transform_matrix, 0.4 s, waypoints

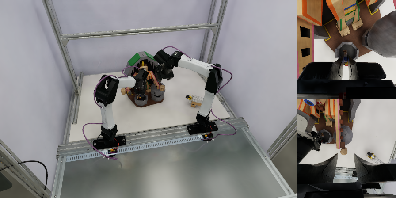R 277 -95 233, 60 5 -80, 14 -99 4, 53. L 324 60 94, 64 -17 -75, -30 -95 -4, 11. Camera -687 178 999, 72 -13 -69, -18 -98 0
right matrix: 0.790 0.136 0.598 0.277 0.131 -0.990 0.051 -0.095 0.599 0.038 -0.800 0.233; gripper: 0.053
left matrix: 0.707 -0.301 0.640 0.324 -0.253 -0.953 -0.169 0.060 0.661 -0.043 -0.749 0.094; gripper: 0.011

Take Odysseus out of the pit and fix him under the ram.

right matrix: 0.791 0.133 0.597 0.278 0.128 -0.990 0.051 -0.094 0.598 0.036 -0.801 0.233
left matrix: 0.693 -0.295 0.658 0.323 -0.240 -0.955 -0.176 0.056 0.680 -0.035 -0.733 0.107; gripper: 0.000
